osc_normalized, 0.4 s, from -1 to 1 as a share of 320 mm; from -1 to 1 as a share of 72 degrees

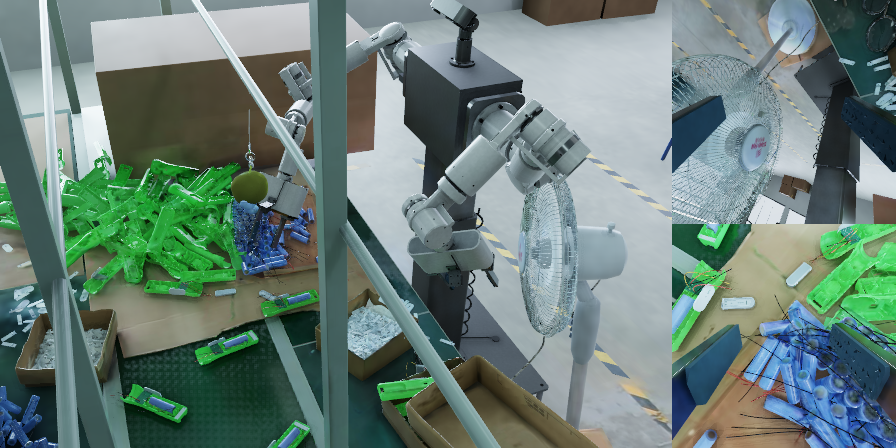R 546 -77 115, 47 33 -81, 56 -83 -1, 71. L 196 480 282, -55 -10 -83, 68 -63 -38, 94. Camera 912 1537 1289, -28 -78 -56, -94 34 0

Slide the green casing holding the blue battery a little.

[0.000, 0.000, 0.000, 0.000, 0.000, 0.000, -0.53, -0.244, -0.040, -0.023, 0.287, 0.326, 0.451, -1.00]
